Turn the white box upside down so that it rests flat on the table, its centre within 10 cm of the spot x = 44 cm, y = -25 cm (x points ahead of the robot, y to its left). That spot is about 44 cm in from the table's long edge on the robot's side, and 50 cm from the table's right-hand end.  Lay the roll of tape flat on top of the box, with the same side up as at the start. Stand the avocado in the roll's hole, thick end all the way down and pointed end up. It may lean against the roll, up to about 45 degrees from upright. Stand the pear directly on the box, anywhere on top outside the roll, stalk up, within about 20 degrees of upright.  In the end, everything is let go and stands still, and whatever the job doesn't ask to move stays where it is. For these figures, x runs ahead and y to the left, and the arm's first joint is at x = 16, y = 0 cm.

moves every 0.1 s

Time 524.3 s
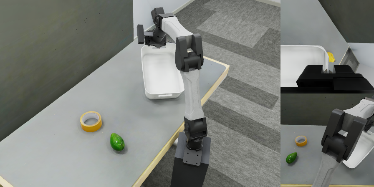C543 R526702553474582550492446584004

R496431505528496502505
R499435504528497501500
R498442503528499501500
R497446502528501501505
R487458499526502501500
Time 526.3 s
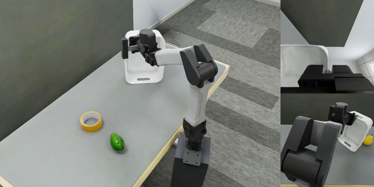C543 R506680542469515594499401515002

R505504498
R504504499
R503504499
R502504500
R501504500
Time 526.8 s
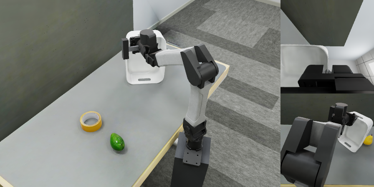C543 R507680541470514594499401515001

R501504501
R501504501
R501504500
R500504500
R500504500
R500503501
R501503501
R500503500
R500503500
R500503500
R500503500
R500503500
R500503501
R500503500
R501508490500500500507
R502514479
R502514461497500500500
R503515449494501500500
R503515441492501500500
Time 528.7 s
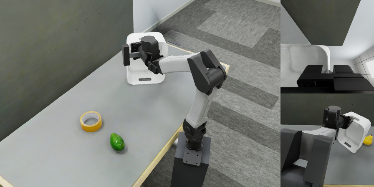C543 R508680528471513595498401513004

R502514438492501500507
R502514437492501501507
R503511437492501501507
R505511438493502501507
R507510439494503502507
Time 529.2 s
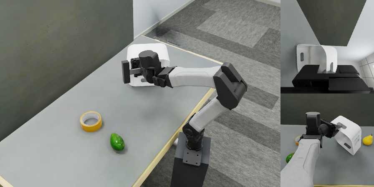C543 R509686500471525592495403524012

R508517442494504503500
R507523445494504504507
R507531449493504505500
R507536451492504506507
R507541456491505507500
